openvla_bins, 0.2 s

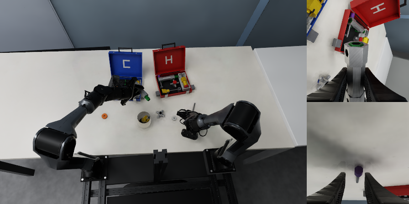R 211 68 976, 22 -13 97, -94 -28 17, 29. L -66 -60 895, 68 -19 71, 43 -68 -60, 24. Camera 922, 0 -47 -88

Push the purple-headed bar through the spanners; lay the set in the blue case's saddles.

129 127 133 128 127 128 73 128 128 128 128 128 128 26
